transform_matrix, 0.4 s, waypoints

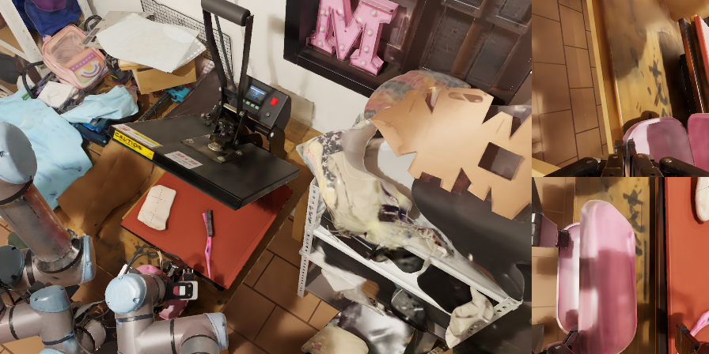R 190 -48 112, 36 4 -93, 93 -3 36, 87. L 127 62 18, 75 4 -66, 66 -19 73, 5. Camera -34 -444 1318, 45 26 -85, 50 -87 0
right matrix: 0.009 0.932 0.361 0.190 0.999 -0.026 0.042 -0.048 0.048 0.360 -0.932 0.112; gripper: 0.087
left matrix: 0.093 0.658 0.747 0.127 0.982 -0.187 0.042 0.062 0.167 0.729 -0.664 0.018; gripper: 0.005

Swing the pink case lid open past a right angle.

right matrix: -0.003 0.903 0.431 0.220 0.999 -0.016 0.042 -0.048 0.045 0.430 -0.902 0.137; gripper: 0.088
left matrix: 0.094 0.659 0.746 0.127 0.982 -0.186 0.041 0.062 0.166 0.729 -0.664 0.018; gripper: 0.000
